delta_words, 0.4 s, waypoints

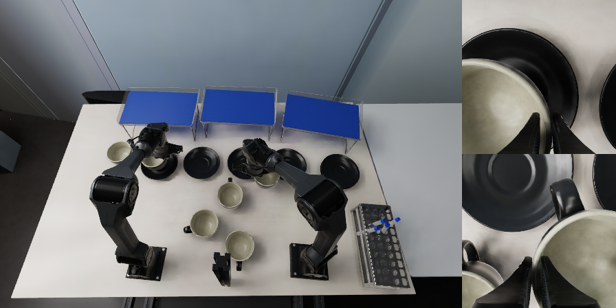R 87 876 425, 3 99 15, 100 -2 -7, 8. L -269 898 517, -1 98 18, 100 -1 7, 8. Camera 986, 0 86 50, 100 0 0

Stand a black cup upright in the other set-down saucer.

R left 21 away 14 tipaway 1 ccw 22 tipleft 1 close 8 L right 4 down 18 near 1 tipnear 1 cw 2 close 8
